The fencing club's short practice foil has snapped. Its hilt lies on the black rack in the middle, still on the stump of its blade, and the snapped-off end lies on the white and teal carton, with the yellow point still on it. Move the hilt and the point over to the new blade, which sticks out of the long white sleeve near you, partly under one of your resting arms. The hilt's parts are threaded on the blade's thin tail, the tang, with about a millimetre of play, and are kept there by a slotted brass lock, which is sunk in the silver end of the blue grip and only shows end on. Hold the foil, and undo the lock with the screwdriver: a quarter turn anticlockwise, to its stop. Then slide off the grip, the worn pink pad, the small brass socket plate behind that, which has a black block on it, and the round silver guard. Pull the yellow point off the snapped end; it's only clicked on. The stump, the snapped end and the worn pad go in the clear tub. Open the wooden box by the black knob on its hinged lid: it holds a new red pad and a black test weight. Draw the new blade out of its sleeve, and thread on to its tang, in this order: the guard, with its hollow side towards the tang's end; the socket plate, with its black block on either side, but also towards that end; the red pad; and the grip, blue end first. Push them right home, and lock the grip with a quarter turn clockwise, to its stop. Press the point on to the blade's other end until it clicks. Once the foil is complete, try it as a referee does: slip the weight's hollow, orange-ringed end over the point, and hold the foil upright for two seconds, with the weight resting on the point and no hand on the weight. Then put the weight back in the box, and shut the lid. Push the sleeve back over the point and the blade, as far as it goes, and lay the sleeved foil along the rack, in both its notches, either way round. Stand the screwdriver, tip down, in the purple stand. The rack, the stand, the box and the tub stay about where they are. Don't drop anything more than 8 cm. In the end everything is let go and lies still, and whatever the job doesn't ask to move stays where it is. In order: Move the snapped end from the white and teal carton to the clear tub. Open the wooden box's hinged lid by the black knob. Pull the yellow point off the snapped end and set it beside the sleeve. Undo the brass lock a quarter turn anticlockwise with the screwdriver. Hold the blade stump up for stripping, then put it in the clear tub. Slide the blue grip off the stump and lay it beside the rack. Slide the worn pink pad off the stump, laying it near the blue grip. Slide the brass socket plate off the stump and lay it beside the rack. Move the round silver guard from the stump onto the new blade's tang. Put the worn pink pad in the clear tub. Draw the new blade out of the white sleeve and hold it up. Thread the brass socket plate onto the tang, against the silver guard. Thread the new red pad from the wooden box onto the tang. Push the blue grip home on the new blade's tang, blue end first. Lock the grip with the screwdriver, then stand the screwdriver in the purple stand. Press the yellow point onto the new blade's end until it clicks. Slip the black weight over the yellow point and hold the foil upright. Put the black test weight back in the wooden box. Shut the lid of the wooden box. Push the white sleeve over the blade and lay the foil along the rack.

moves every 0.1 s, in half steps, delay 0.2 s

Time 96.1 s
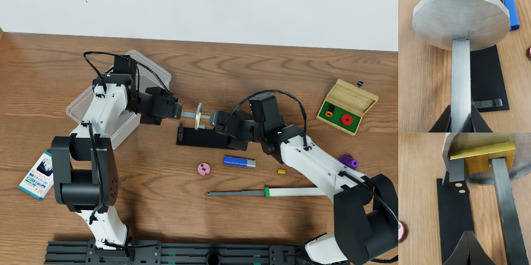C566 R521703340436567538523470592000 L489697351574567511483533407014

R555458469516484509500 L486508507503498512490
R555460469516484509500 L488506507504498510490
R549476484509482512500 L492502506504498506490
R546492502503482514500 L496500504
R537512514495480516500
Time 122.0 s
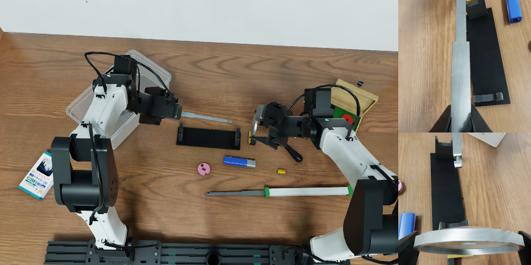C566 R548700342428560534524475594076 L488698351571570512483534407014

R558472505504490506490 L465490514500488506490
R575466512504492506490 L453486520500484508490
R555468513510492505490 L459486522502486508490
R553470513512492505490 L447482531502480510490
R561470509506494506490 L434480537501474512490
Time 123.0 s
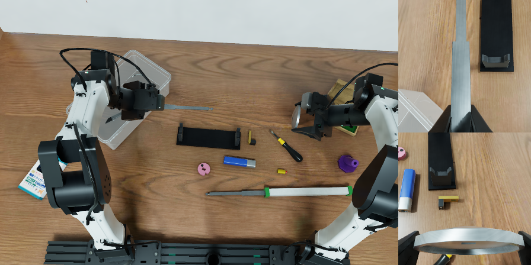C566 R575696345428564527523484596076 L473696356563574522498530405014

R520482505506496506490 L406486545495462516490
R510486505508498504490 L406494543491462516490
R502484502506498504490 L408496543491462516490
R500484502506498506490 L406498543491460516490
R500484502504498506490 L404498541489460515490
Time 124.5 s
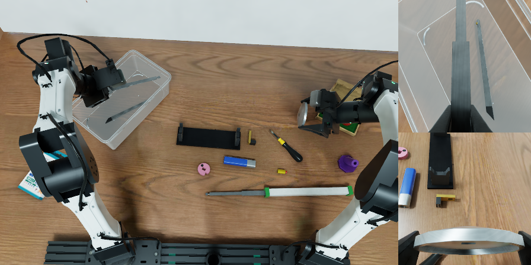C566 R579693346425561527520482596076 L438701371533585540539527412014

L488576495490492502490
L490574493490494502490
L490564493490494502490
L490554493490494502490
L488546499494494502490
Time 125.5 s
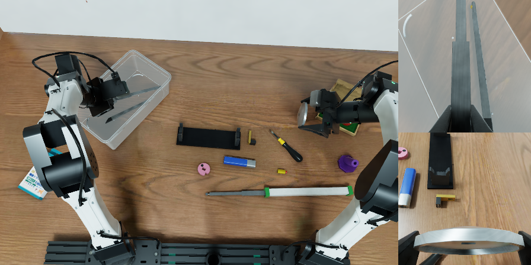C566 R579693346425561527520482596076 L437714372533585541539527412014

L490536495492494502490
L490532495492494502490
L488530497492494502490
L490530497492494502490
L488530497494494502490
L490522497494494502490
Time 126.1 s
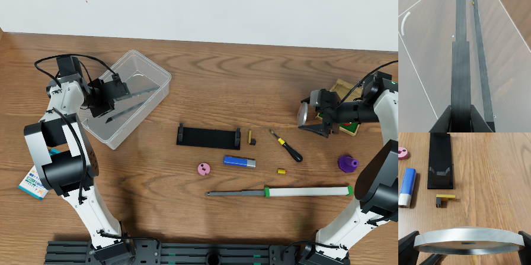C566 R579693346425561527520482596076 L437717372532585541539527412014

L492514496496496502490
L494506496
L498504498
hold
hold
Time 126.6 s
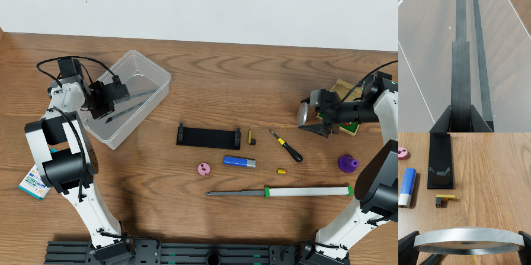C566 R579693346425561527520482596076 L436720372530587539540526412014

hold
L500500500500500500521
L500500500500500500521
L500500500500500500516
hold
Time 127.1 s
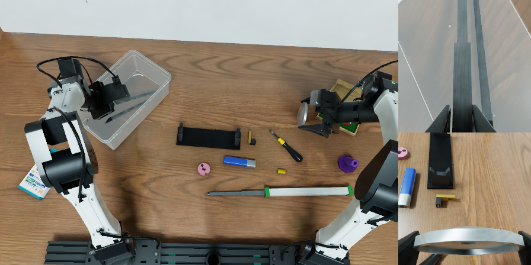C566 R579693346425561527520482596076 L436720372530587539541526412025

hold
hold
L498462508504500502500
L495424516510500503500
L497380516512500503500
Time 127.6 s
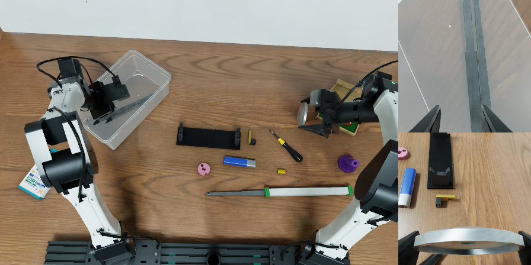C566 R579693346425561527520482596076 L436720371530587539541525412033

L497338522516500505500
L497356524520500507530
L520390509516500507530
L549432482504500506515
L566448463494500506500
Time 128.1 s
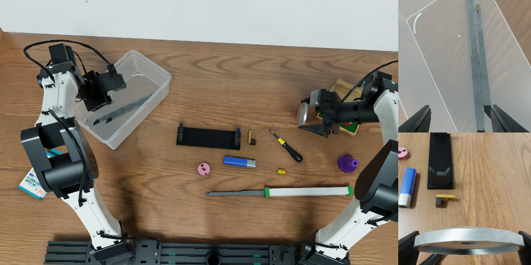C566 R579693346425561527520482596076 L436705371530587539541525412056

L556458467496500506500
L556468465496498508500
L558480459495496510500
L572486452493496512500
L552480465497496510500
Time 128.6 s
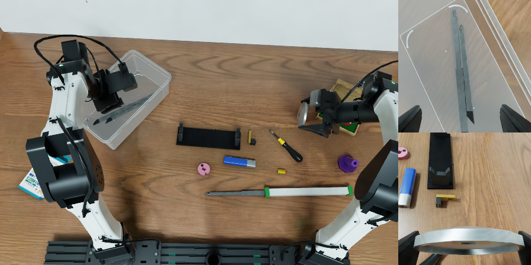C566 R579693346425561527520482596076 L446700366529589535541522411063

L548480468497494510500
L552486461495492510500
L566490453493492510500
L550486463496494508500
L546486464497492510500
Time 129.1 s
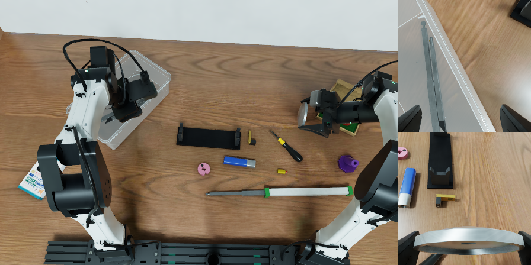C566 R579693346425561527520482596076 L459701358525592529540517410063

L550490459495492510500
L566494451493494510500
L546490464496494508500
L544490464497492510500
L550492459497492510500
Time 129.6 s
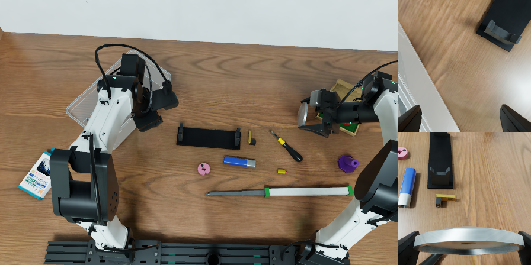C566 R579693346425561527520482596076 L472703350521595523540513409063

L566496451495494510500
L546490464498494508500
L544492468496492508500
L550496465497490510500
L566500461495492510500
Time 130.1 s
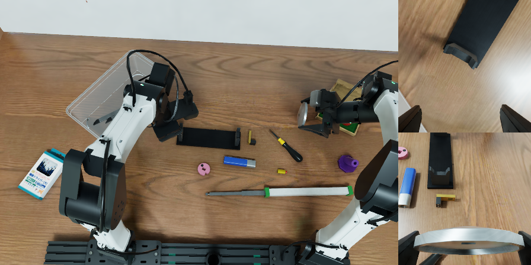C566 R579693346425561527520482596076 L484705343516597517541509409063

L549498474496494508500
L545504476496492508500
L553506475497492510500
L570508466495494510500
L555500479498494506500
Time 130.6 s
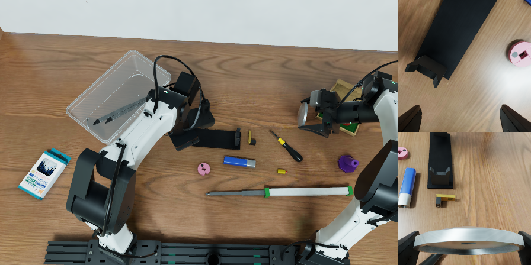C566 R579693346425561527520482596076 L495707335512599512543506410063

L553498485500492506500
L557502481498492506500
L571510472496494508500
L555506479498494506500
L533514484500494506500
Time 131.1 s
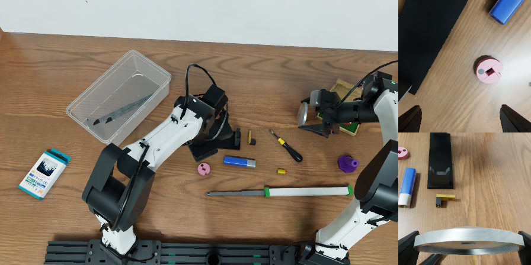C566 R579693346425561527520482596076 L507711328507600506544502410063

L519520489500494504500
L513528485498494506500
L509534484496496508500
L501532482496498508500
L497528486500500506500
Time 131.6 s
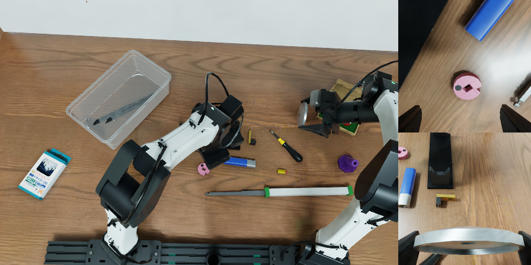C566 R579693346425561527520482596076 L514716323505600502547500412063

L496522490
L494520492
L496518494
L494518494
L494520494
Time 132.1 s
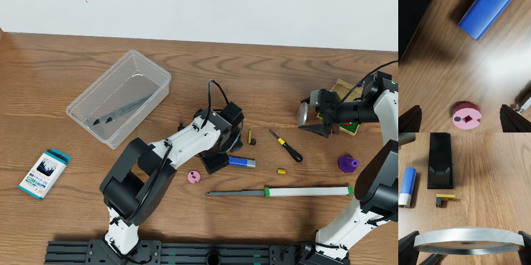C566 R579693346425561527520482596076 L513721322504600501548499412063

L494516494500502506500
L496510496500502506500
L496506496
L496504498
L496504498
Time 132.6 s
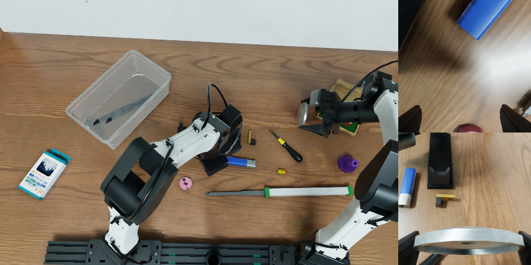C566 R579693346425561527520482596076 L513724321504600501548499412063

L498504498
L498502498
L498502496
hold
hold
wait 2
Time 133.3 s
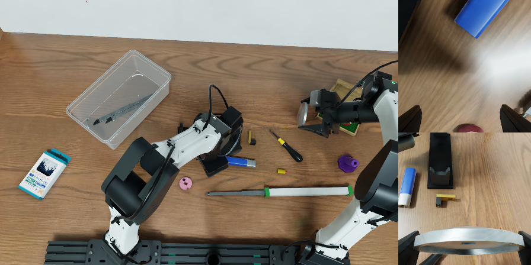C566 R579693346425561527520482596076 L513724321502600501548500412063

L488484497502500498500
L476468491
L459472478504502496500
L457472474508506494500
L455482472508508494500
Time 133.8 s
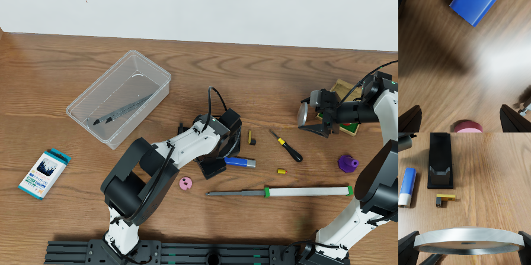C566 R579693346425561527520482596076 L510725318500600499547499412063

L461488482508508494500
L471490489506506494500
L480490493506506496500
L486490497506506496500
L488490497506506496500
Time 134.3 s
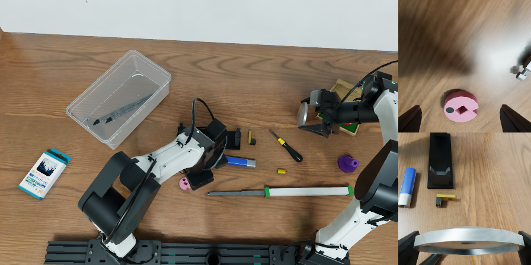C566 R579693346425561527520482596076 L501725311500600499545499411063

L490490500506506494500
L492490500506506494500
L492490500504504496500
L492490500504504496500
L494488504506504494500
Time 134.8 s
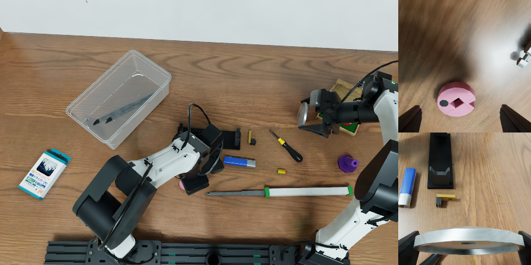C566 R579693346425561527520482596076 L499726308500600499542499409063

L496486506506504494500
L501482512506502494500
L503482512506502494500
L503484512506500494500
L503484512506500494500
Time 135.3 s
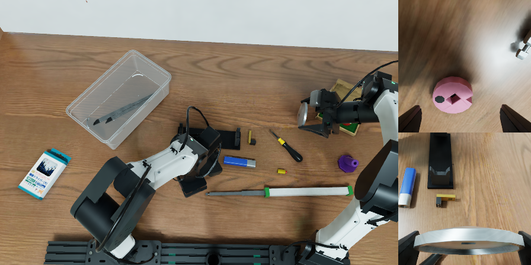C566 R579693346425561527520482596076 L497727306499600498541499409063

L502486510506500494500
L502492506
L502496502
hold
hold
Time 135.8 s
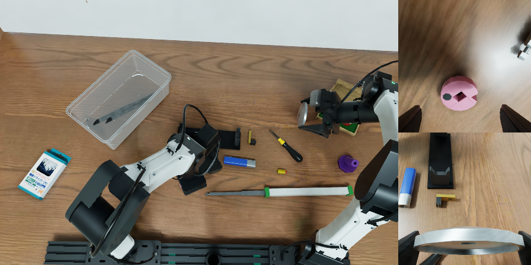C566 R579693346425561527520482596076 L497725308502600501541500409063

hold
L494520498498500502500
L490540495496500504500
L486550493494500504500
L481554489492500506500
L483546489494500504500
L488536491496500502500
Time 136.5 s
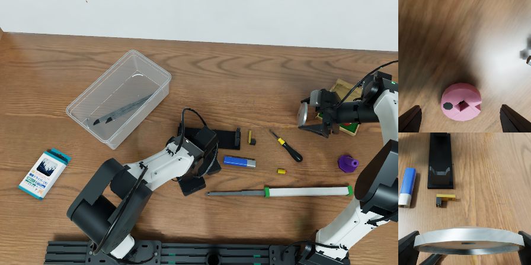C566 R579693346425561527520482596076 L497729308503600502541501409063

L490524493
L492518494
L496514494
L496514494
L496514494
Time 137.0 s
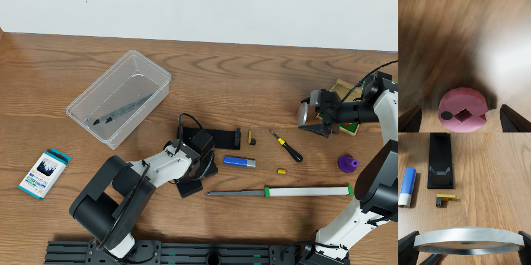C566 R579693346425561527520482596076 L495733308503600503541501409063

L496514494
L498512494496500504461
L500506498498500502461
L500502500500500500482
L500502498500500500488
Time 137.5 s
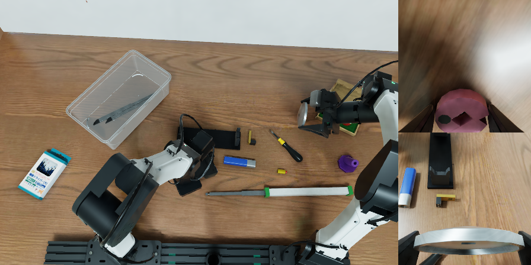C566 R579693346425561527520482596076 L495734308501600501541501409041

L500502498500500500488
L500502498500500500488
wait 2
L508472508504500498490
L517442517508500494490
L509402526510500494490
L506368544513498489490
L489380561515496489490
L471408568515496489490
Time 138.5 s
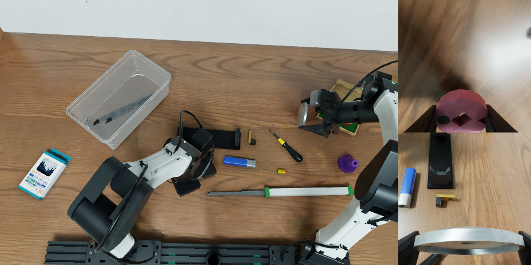C566 R579693346425561527520482596076 L493727307499600499542499409038

L457430562512498493490
L472448543510502496490
L472452549510502496490
L461454556508500498490
L447454565506498498490
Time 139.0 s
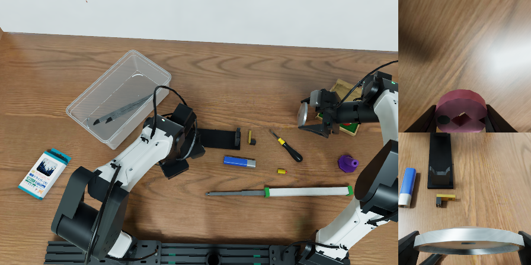C566 R579693346425561527520482596076 L485715316501600501547500412038

L445458567506500498490
L443464565504500500490
L443462565506500500490
L464468548506502500490
L462468548506502500490
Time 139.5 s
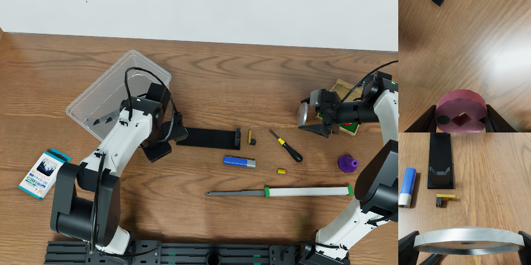C566 R579693346425561527520482596076 L473709326502600502552501414038

L452468550504500500490
L439464563506496500490
L460472548
L462472548
L454470550504500500490
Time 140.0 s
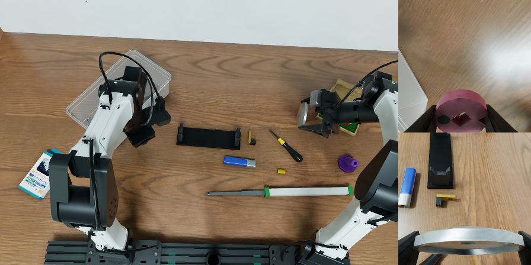C566 R579693346425561527520482596076 L462706335502600502555501416038

L439466563506496502490
L435466565506496502490
L435468563506496502490
L435470563504496502490
L433472563504496502490
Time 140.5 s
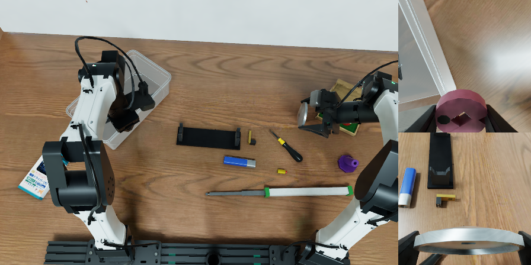C566 R579693346425561527520482596076 L451702345501600503558501419038

L433476565506496502490
L433478563506496502490
L441504555
L446528551504498502490
L466530536
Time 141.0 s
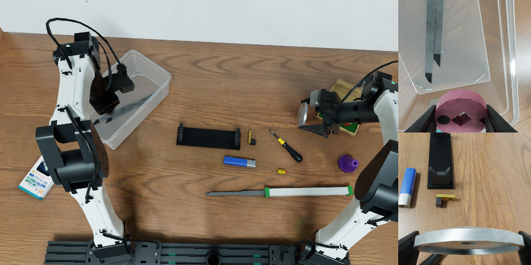C566 R579693346425561527520482596076 L436700356501600503563502422038

L481544523
L495552512502502502490
L502568494496500500490
L503550486492500498490
L502550490494500498490
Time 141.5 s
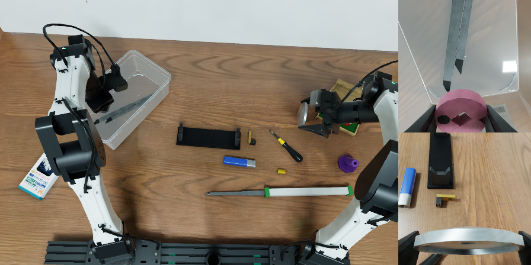C566 R579693346425561527520482596076 L431710362501600504563503423038

L502548496
L502552496
L502550492
L502540494
L502532494
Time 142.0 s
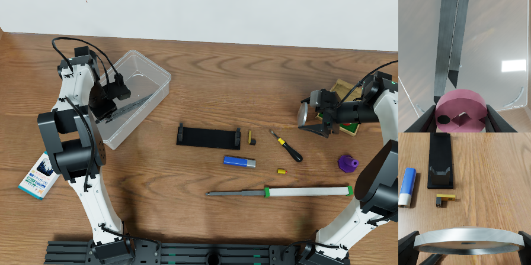C566 R579693346425561527520482596076 L431720361501600503563502423038

L502526496
L502524496
L502524496
L502526496
L502526496
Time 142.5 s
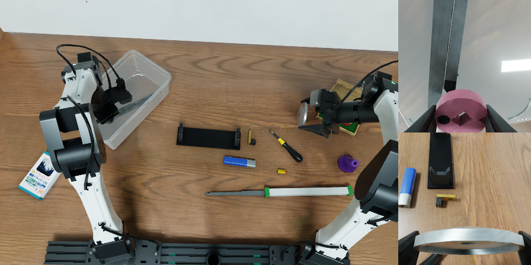C566 R579693346425561527520482596076 L431725360501600503563502423038

L502520496
L502514496
L502508496
L502506496
L502506496
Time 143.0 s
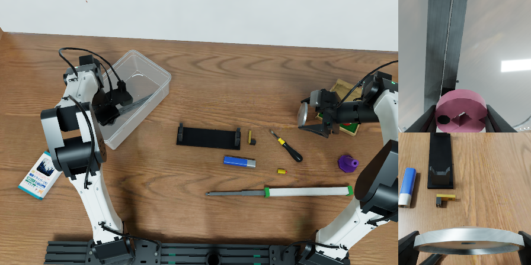C566 R579693346425561527520482596076 L431728360501600502563501423038

L502506498
L500506498
L500504498
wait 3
L500500500500500500522
L500500500500500500522
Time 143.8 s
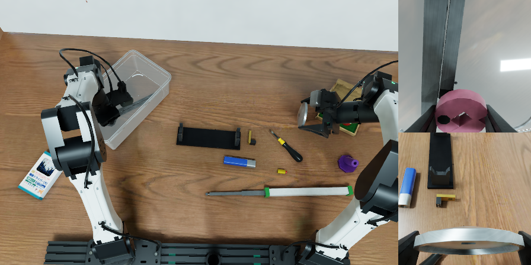C566 R579693346425561527520482596076 L431729360501600502563500423038

L500500500500500500514
hold
hold
hold
L498464510506500502500
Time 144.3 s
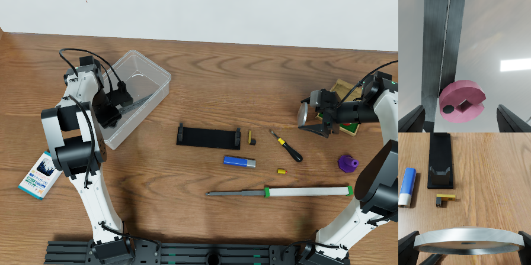C566 R579693346425561527520482596076 L431729360501600502563500423058

L497426518510500502500
L495380520512500503500
L493340528518500505500
L492362532522500505481
L505354528524502505481
L521350513516506503491
L546382498514508503500
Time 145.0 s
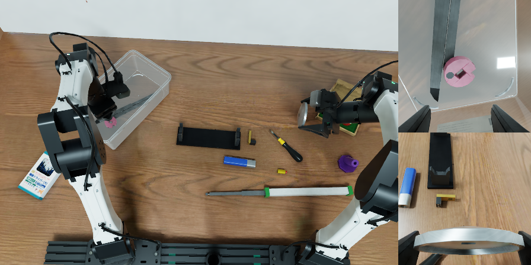C566 R579693346425561527520482596076 L431714359502600499563498423045

L562418495520510503500
L581456476512514501500
L567474471506508502500
L567482471506506500500
L571480470508506500500
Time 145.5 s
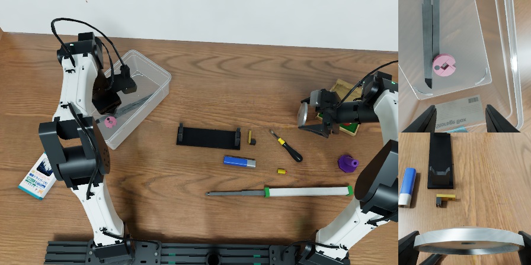C566 R579693346425561527520482596076 L440702355501600500557499418040

L582476466510508500500
L569472477510506500500
L569474475510506500500
L573478472510506500500
L584480464510506500500
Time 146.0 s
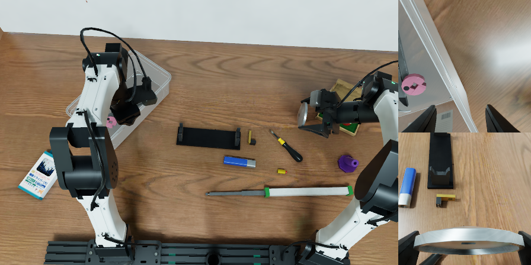C566 R579693346425561527520482596076 L453704349501600499551498414040

L565476477510504500500
L563476475510502498500
L567482473510504498500
L580484464508506498500
L567480475510504498500
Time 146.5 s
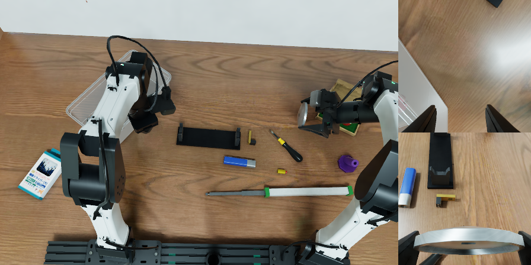C566 R579693346425561527520482596076 L466705343501600499545499411040

L565480475510502498500
L569480471510504496500
L582482464508506496500
L565480473508504496500
L563484475508502496500
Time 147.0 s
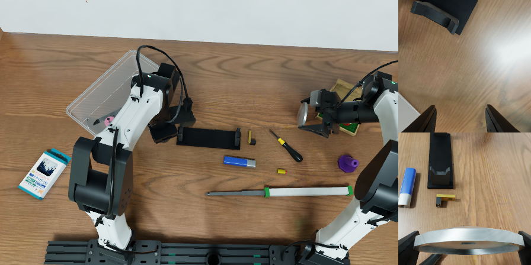C566 R579693346425561527520482596076 L480707336500600499538499407040

L569490471506504496500
L582494462506506496500
L567492471504504496500
L567488473506502496500
L573484476506502494500
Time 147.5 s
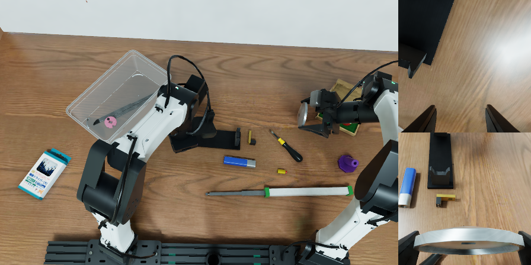C566 R579693346425561527520482596076 L494709330500600499530499405040

L589484474508506494500
L577484484508504494500
L579484486508502492500
L583486484508502492500
L595486475508506492500
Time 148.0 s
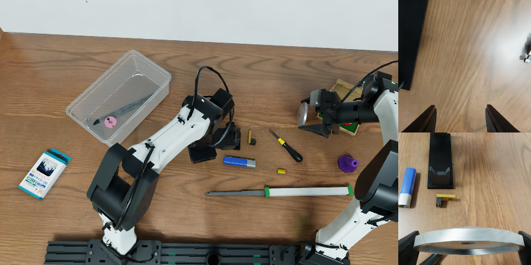C566 R579693346425561527520482596076 L506709323499600499524500403040

L579486482506504492500
L579486482506502492500
L585486480506504492500
L597488469504506492500
L579486476504504492500
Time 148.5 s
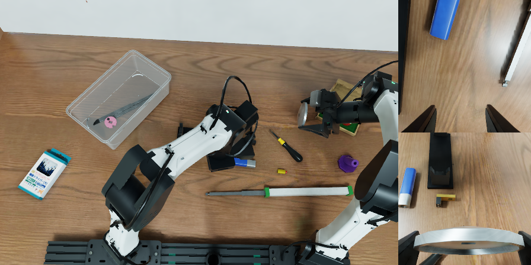C566 R579693346425561527520482596076 L519711317500600500518500402040

L577488474504502492500
L583486472504504492500
L594488463502508494500
L577488470502504494500
L575488470502504494500
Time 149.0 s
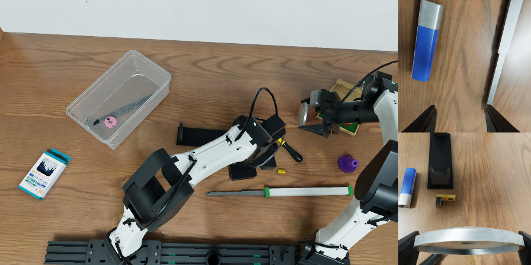C566 R579693346425561527520482596076 L534712311501600502511501401040

L579486468502504492500
L592488461502508492500
L574488466502506494500
L563504473502504494500
L553512479502502492500
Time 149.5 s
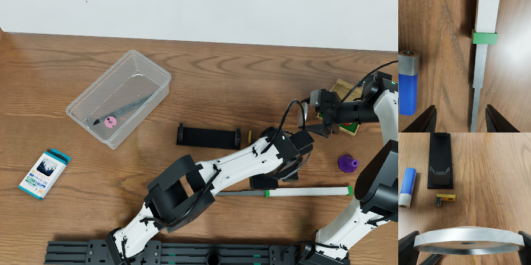C566 R579693346425561527520482596076 L547714305501600502503501400040

L551518479500502494500
L543508484502500494500
L531504488502498492500
L520502493502498492500
L510506494500498494500
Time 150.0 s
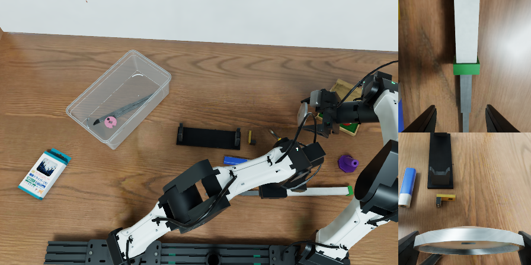C566 R579693346425561527520482596076 L553720301499600501500501400040

L499510488
L497510488
L500506490498498498500
L500504490
L502504490
